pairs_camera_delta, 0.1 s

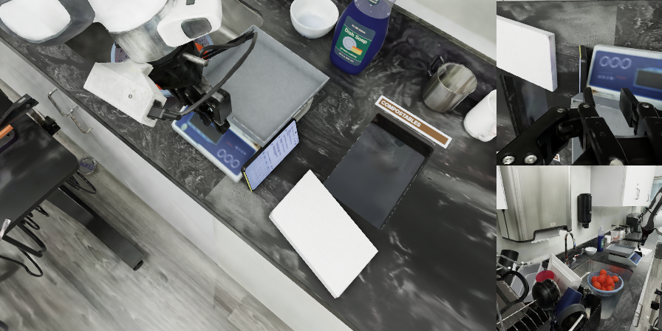R -54 -72 576, 33 51 79, -72 -41 56, 32. Camera 672, 6 -41 -91

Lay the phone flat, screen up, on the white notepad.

position x=+18 y=+12 z=+14 rotation rx=-0.1 ry=+0.6 rz=-0.8 grip=+1
